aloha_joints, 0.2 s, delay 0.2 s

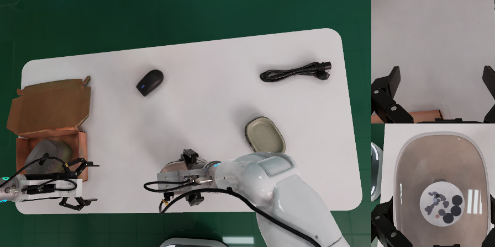R joints 97 -64 -72 52 -83 -76 11, 401 -70 111, -7 45 -89, 99 14 -1, 99. L joints -86 46 59 -53 86 79 -1, 374 217 79, 0 -44 -90, -100 0 0, 103. Camera 456 -200 894, 13 16 -98, 2 -99 -16
[-1.496, 0.798, 1.038, -0.931, 1.508, 1.375, -0.009, 1.00, 1.687, -1.122, -1.257, 0.916, -1.452, -1.327, 0.194, 0.96]

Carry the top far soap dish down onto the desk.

[-1.496, 0.798, 1.038, -0.931, 1.508, 1.375, -0.009, 1.00, 1.752, -1.153, -1.295, 1.302, -1.541, -1.278, 0.704, 0.84]
